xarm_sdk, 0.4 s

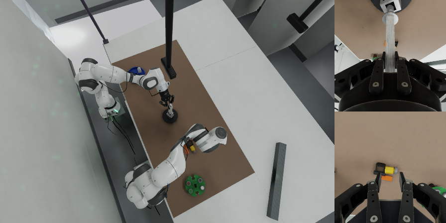R 612 -322 253, 0 1 -100, 14 -99 -1, 40. L 476 46 241, 5 -71 -70, 100 8 -1, 21. Camera 273 -331 1453, 13 28 -95, 91 -42 0
right.set_servo_cartesian([611.5, -321.8, 253.1, -179.6, -0.3, 8.3])
right.set_gripper_position(389)
left.set_servo_cartesian([476.4, 46.3, 241.0, -179.1, 45.5, 95.2])
left.set_gripper_position(207)

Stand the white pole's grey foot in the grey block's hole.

right.set_servo_cartesian([611.5, -321.8, 253.3, -179.6, -0.3, 8.3])
right.set_gripper_position(385)
left.set_servo_cartesian([477.5, 46.1, 233.9, -180.2, 45.6, 94.1])
left.set_gripper_position(0)
